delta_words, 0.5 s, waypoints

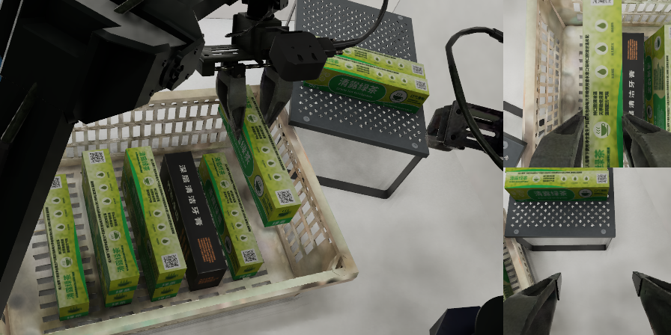R 376 446 418, 5 79 61, 100 0 -8, 69. L 137 525 455, 15 90 -41, -94 0 -34, 26. Camera 713, 21 78 58, 97 -26 0

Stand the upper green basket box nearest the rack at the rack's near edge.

R tipaway 0 L right 48 up 46 away 34 ccw 29 close 26
